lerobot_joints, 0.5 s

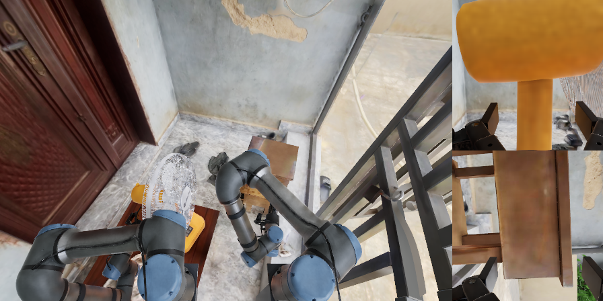R joints -54 -182 -125 -54 -44 93, 488 -256 -11, 98 -18 -2, 1 -6 100, 82. L joints 4 -190 -101 100 -24 6, 365 423 94, 94 -35 7, -35 -94 5, 78. Camera -103 27 1153, 63 0 -77, 0 -100 0
{"right_j1.pos": -53.5, "right_j2.pos": -181.9, "right_j3.pos": -125.4, "right_j4.pos": -54.1, "right_j5.pos": -43.7, "right_j6.pos": 93.3, "right_grip.pos": 94, "left_j1.pos": 3.8, "left_j2.pos": -190.4, "left_j3.pos": -100.6, "left_j4.pos": 100.1, "left_j5.pos": -23.9, "left_j6.pos": 6.3, "left_grip.pos": 89}

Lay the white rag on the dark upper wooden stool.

{"right_j1.pos": -53.7, "right_j2.pos": -181.0, "right_j3.pos": -125.3, "right_j4.pos": -52.2, "right_j5.pos": -37.1, "right_j6.pos": 86.0, "right_grip.pos": 94, "left_j1.pos": 3.8, "left_j2.pos": -190.4, "left_j3.pos": -100.6, "left_j4.pos": 100.1, "left_j5.pos": -23.9, "left_j6.pos": 6.3, "left_grip.pos": 88}
